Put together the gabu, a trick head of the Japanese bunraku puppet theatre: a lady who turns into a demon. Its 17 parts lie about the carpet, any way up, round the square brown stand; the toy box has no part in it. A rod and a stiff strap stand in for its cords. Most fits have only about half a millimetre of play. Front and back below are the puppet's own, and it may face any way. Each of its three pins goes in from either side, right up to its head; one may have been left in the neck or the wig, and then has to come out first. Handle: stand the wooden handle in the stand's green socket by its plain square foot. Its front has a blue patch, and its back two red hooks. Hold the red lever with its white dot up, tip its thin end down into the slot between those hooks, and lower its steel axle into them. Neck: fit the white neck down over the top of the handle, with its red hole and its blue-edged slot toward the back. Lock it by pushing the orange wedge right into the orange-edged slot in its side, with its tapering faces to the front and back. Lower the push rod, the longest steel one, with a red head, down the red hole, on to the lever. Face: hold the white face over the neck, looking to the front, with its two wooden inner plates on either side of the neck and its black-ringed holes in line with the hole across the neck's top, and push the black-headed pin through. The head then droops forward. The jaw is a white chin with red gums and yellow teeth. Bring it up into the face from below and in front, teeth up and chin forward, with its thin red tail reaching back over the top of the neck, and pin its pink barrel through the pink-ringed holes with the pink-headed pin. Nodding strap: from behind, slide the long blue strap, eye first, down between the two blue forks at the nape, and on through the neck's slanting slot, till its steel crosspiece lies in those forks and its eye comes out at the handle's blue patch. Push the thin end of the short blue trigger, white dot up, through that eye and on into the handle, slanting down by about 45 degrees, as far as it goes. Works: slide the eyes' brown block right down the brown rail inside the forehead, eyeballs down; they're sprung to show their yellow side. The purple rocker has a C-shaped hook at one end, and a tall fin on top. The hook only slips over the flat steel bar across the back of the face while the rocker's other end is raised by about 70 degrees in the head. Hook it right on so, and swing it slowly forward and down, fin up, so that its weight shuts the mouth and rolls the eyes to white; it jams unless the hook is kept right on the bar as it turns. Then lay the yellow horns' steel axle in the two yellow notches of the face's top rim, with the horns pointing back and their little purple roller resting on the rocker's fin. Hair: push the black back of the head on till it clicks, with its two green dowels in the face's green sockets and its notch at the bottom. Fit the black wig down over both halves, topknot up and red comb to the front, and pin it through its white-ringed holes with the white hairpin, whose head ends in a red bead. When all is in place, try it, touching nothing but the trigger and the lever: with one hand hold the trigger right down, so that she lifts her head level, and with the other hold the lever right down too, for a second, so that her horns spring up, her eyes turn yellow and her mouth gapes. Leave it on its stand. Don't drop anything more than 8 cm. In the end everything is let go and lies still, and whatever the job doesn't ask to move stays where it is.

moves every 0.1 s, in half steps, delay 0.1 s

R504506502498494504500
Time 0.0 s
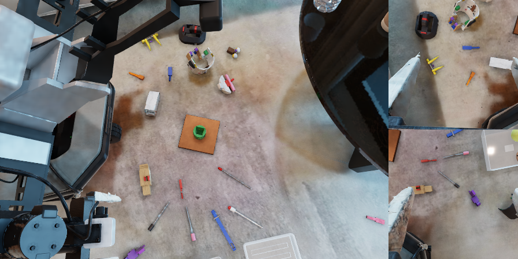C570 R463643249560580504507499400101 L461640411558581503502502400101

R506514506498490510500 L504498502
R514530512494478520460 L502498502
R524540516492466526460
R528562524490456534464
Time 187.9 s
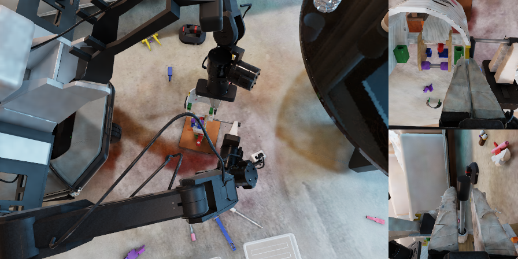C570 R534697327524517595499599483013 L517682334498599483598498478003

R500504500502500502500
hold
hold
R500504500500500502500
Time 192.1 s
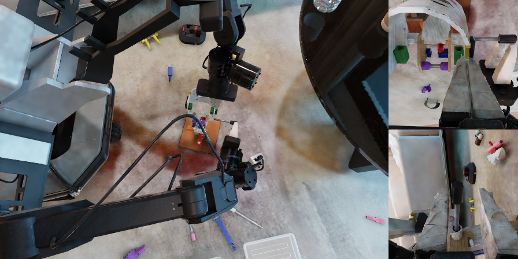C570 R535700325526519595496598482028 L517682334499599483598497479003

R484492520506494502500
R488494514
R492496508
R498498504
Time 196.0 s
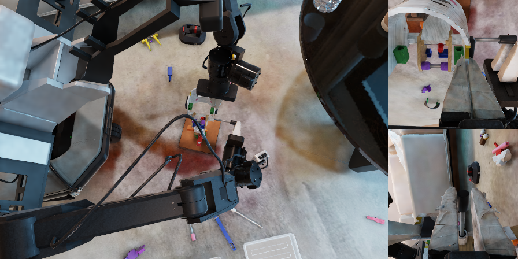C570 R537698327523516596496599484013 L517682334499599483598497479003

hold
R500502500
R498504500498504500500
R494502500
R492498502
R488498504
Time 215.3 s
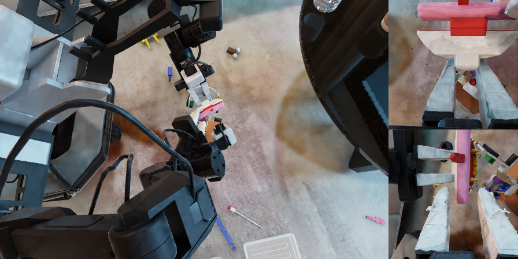C570 R506659318528548583543572445027 L509667329544561434411520459023

R502504508
R502502504500500500473
R500500502500500500473
R500500500500500502487
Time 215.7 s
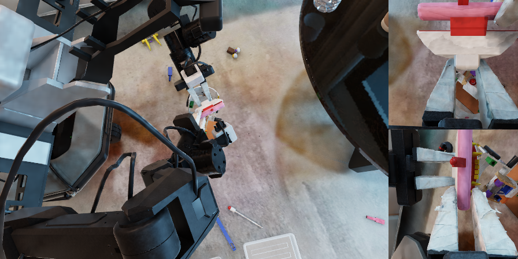C570 R506660319528548584543572445013 L509667329544561434411520459023

R500500500500500502489
R500498500500500500489
R500498500500500500489
hold
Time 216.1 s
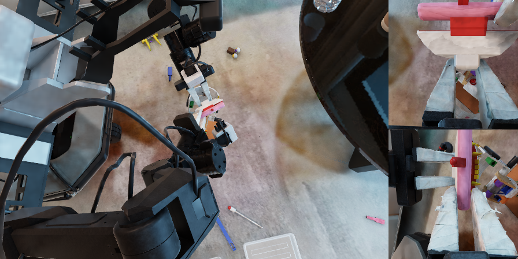C570 R506660319528548583543572445013 L510667329544561434411520459023

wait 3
L500500500500500500516
L500500500500500500516
L500500500500500500513
hold
hold
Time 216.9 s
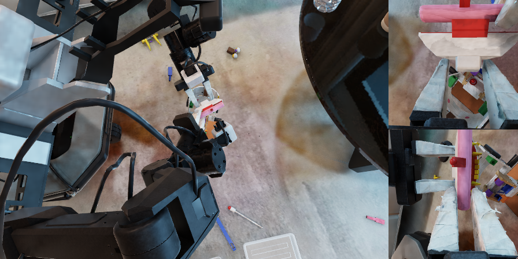C570 R506660319527548583542572445013 L509667329544561434411520459038

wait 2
L494492510
L488484518
L476466534
L469454546
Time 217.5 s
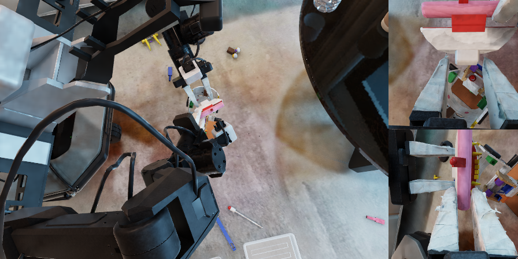C570 R506660319527548583542572445013 L507664332544561434411520459038

R498498498498496494490 L482472538506518500500
R498496496496490486490 L498494524514536500500
R490496488490480476490 L514504516516540502500
R486494480486474468490 L514504510514542504500
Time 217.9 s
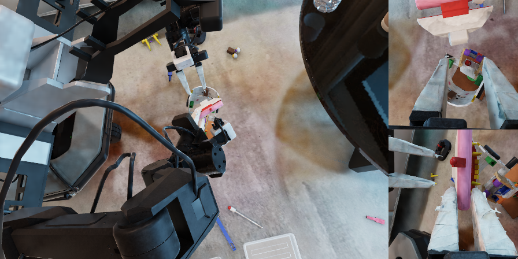C570 R504660318525549584554565446013 L503661337527567431404521482038

R484492470484468460490 L510500508512544506500
R482490464482464456490 L506498508510544508500
R478490462481462454490 L500490512508546510500
R476490464481460454490 L496484514506546512500
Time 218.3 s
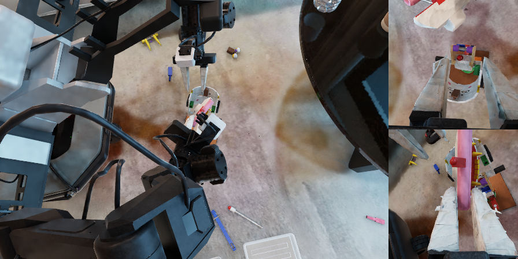C570 R501658313520552583584534459013 L502660339499572431403516518038

R474492468481460454490 L490476520504546514500
R474492472483460454490 L484474524502546514500
R476492478484460456490 L484470528500542512500
R478492484486458456490 L482470528498538512500
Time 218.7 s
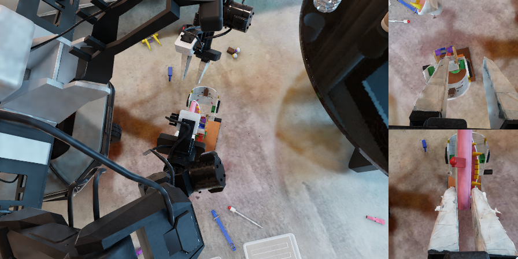C570 R496656308513556581599497486013 L497654344469572437414508551038

R482494494488456456490 L484492510500524508500
R484496500488456456490 L484516490500510504500
R488496514490454456490 L484524484
R488496524490452456490 L486520486502502504500
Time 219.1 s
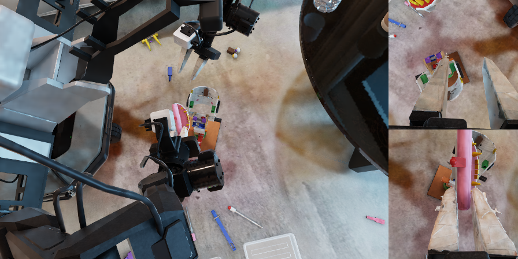C570 R492656307506561579591465521013 L494655344460570440420505560038

R490498538492452458490 L492512490
R491498550494452458490 L496508492
R491500560496456464490 L498504496
R491496564498462470490
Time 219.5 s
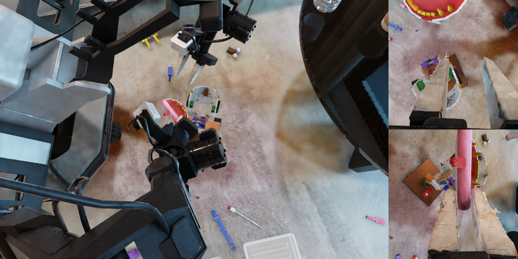C570 R491656316500566575564442550013 L493656342459570441420504560038

R493496556500470476490
R493494548500478482490
R494496534500486490490
R494496526500490494490
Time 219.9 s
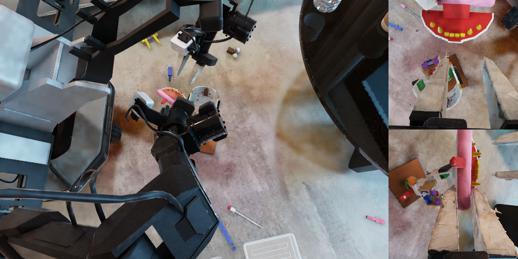C570 R490655325497566575546434560013 L493656342459570441420504560038

R496500514500494496490
R496498510
R498500504
hold
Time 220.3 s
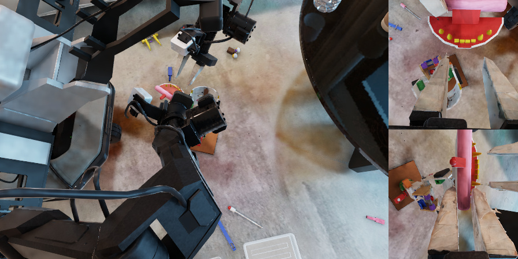C570 R490655327497567575544434561013 L493656342459570441420504560038

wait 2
L496512492
L490522484
L482530478
L478532474
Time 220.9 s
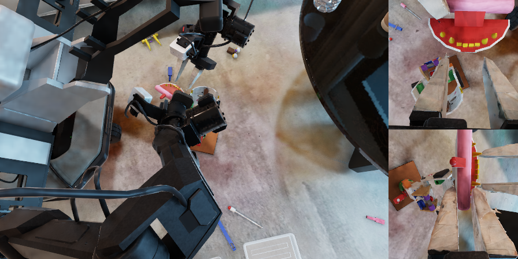C570 R490655327497567575544434561013 L492659340460570441420505560038

L482526480
L488518486
L494510492
L498504496
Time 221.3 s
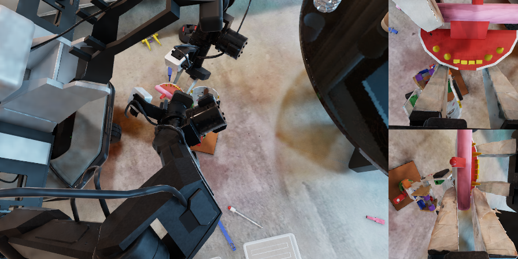C570 R490655327497567575543434561013 L489664336459570441420504560038

L498502498500500500462
L500500500500500500462
L500500500500502500477
L500500500500502500478
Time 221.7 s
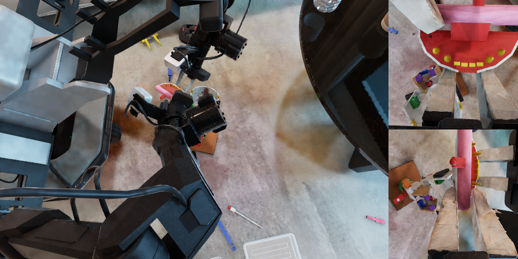C570 R490655327497567574543434561013 L489664336459570441420504560024

L498500500500500500478
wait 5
R500500500500500498516
R500500500500500498516
R498500500500500500511
hold
hold
